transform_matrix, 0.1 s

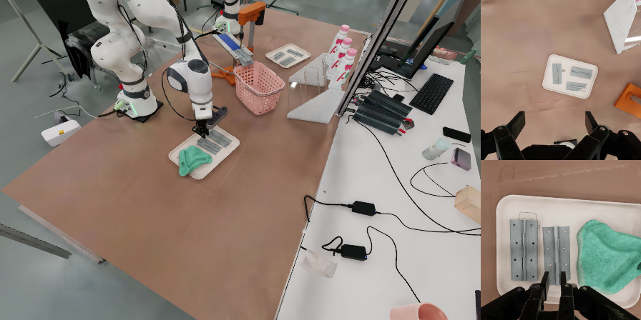R 427 -580 77, 0 -1 -100, -13 -99 1, 22. L 565 483 487, -6 -1 -100, -13 -99 2, 88. Camera 845 -1154 858, -22 54 -81, 90 44 5
right matrix: 0.991 -0.131 -0.001 0.427 -0.131 -0.991 -0.007 -0.580 0.000 0.007 -1.000 0.077; gripper: 0.022
left matrix: 0.990 -0.126 -0.060 0.565 -0.127 -0.992 -0.009 0.483 -0.058 0.016 -0.998 0.487; gripper: 0.088

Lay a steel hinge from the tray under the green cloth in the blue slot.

right matrix: 0.991 -0.132 0.001 0.425 -0.132 -0.991 -0.005 -0.580 0.002 0.005 -1.000 0.068
